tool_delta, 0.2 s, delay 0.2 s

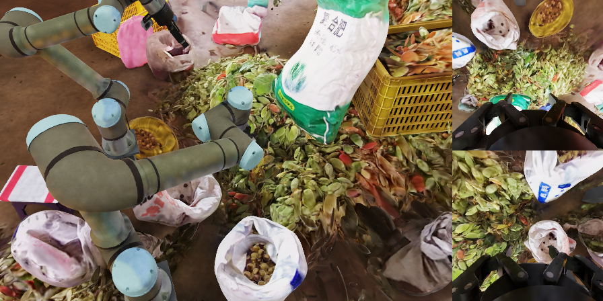R 29 844 728, -6 98 21, -78 9 -62, 88. L -168 619 1113, 46 87 18, -36 -1 93, 88. Camera 1368, 1 76 65, 100 -1 0

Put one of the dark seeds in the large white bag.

R349584635481501426500
